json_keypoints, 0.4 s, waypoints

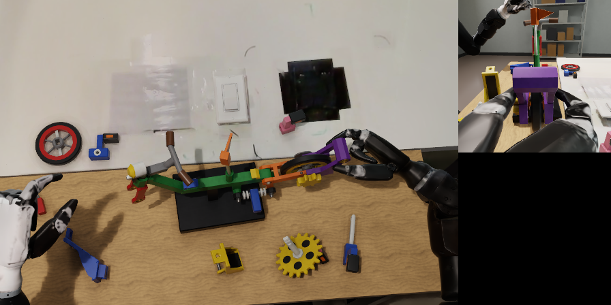R 470 -212 161, -6 100 3, 100 6 -2, 40, tips 16 84 171, 14 138 190, 6 91 124, -8 97 116, -31 110 118. L 413 229 301, 61 -76 -24, 58 22 79, 39, tips -12 92 164, -12 152 170, -3 110 116, 11 112 111, 35 114 109. Camera 139 15 1118, 35 -4 -94, -12 -99 0
{"right": {"points": [477.4, -331.5, 157.6, 440.0, -213.7, 161.5, 499.6, -209.9, 160.2], "thumb": [15.7, 83.7, 170.6], "index": [14.1, 138.0, 189.8], "middle": [6.2, 91.4, 123.9], "ring": [-8.5, 96.9, 116.3], "little": [-30.5, 110.3, 118.3]}, "left": {"points": [340.0, 320.2, 329.9, 430.3, 235.8, 324.8, 395.9, 222.9, 278.1], "thumb": [-12.5, 91.9, 163.9], "index": [-12.4, 152.4, 170.4], "middle": [-3.3, 110.4, 115.7], "ring": [10.9, 112.1, 111.1], "little": [34.5, 113.6, 109.3]}}

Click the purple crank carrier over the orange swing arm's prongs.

{"right": {"points": [476.3, -315.8, 155.4, 458.5, -196.8, 159.7, 478.5, -195.5, 159.3], "thumb": [15.7, 83.5, 170.6], "index": [14.1, 137.7, 189.7]}, "left": {"points": [339.9, 320.0, 329.8, 432.2, 236.5, 327.5, 393.8, 222.0, 275.1], "thumb": [-12.4, 92.0, 163.8], "index": [-12.4, 152.0, 170.4]}}
